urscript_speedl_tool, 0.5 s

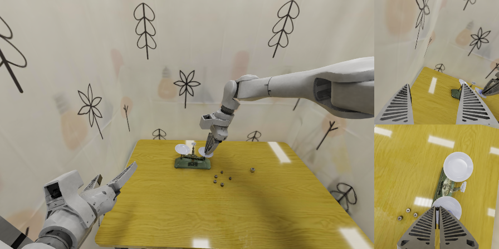R 102 531 571, -27 96 -1, -22 -5 97, 7. L -233 402 338, 0 34 94, 94 -33 12, 119. Base. Camera 643, 0 54 84, 100 0 0

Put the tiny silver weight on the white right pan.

speedl(in_tool([0.011, 0.027, 0.007, 0.00, 0.02, -0.03]), a=5) # right
rq_move(247) # right
speedl(in_tool([0.000, 0.000, 0.000, 0.00, 0.00, 0.00]), a=5) # left
rq_move(2) # left
set_base([0.000, 0.000, 0.000])
